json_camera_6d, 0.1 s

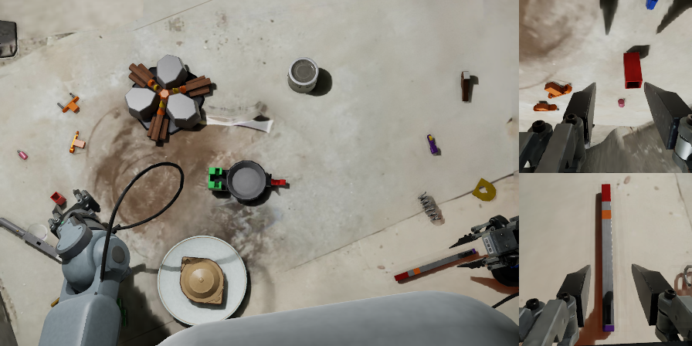R 382 159 1151, -58 36 73, -33 -92 19, 37. L -374 52 1165, -42 -28 86, -73 66 -14, 41. Camera 1204, 0 -20 -98
{"right": {"position": [0.382, 0.159, 1.151], "rotation": [-0.743, 0.132, -0.656, -0.332, -0.924, 0.191], "gripper": 0.037}, "left": {"position": [-0.374, 0.052, 1.165], "rotation": [0.531, 0.692, 0.489, -0.734, 0.664, -0.143], "gripper": 0.041}}

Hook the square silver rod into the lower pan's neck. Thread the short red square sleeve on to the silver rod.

{"right": {"position": [0.382, 0.159, 1.151], "rotation": [-0.743, 0.132, -0.656, -0.332, -0.924, 0.191], "gripper": 0.036}, "left": {"position": [-0.379, 0.054, 1.164], "rotation": [0.541, 0.683, 0.491, -0.722, 0.676, -0.145], "gripper": 0.040}}
